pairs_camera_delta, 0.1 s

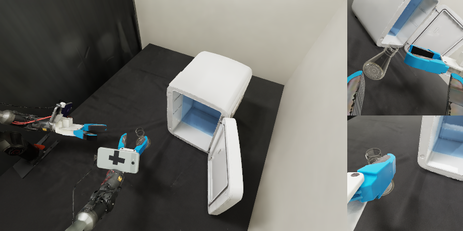R -174 102 811, 21 -57 79, 98 18 -13, 79. L -323 75 805, 98 13 14, 10 27 -96, 112. Camera 874, 0 -58 -82

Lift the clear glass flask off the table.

R: position x=+8 y=-17 z=+30 rotation rx=-0.1 ry=+0.2 rz=+0.2 grip=-8 | L: position x=-1 y=+1 z=+1 rotation rx=-30.1 ry=-4.2 rz=-3.6 grip=-1
